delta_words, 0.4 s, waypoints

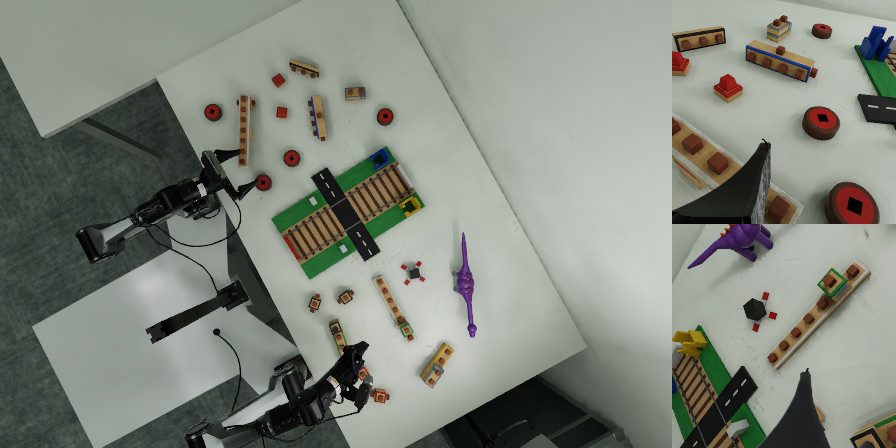R 72 1147 -297, 59 72 36, -15 55 -82, 56. L -254 1214 213, 79 41 45, 54 -12 -83, 100. Camera 1331, 0 100 4, 100 0 0

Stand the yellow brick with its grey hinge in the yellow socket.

R right 47 near 44 tipaway 10 cw 24 tipleft 12 close 1
